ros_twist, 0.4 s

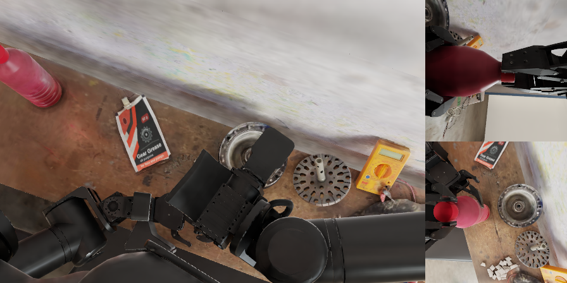R 202 15 245, 0 0 -100, -13 -99 0, 30. L 204 8 145, 42 -91 0, -91 -42 0, 70. Camera 166 21 982, 18 10 -98, 48 -88 0

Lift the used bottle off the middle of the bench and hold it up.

right_twist: {linear: {x: 0.000, y: 0.000, z: 0.000}, angular: {x: 0.00, y: 0.00, z: 0.02}}
right_gripper: {position: 0.000}
left_twist: {linear: {x: 0.000, y: 0.000, z: 0.000}, angular: {x: 0.00, y: 0.00, z: 0.00}}
left_gripper: {position: 0.105}
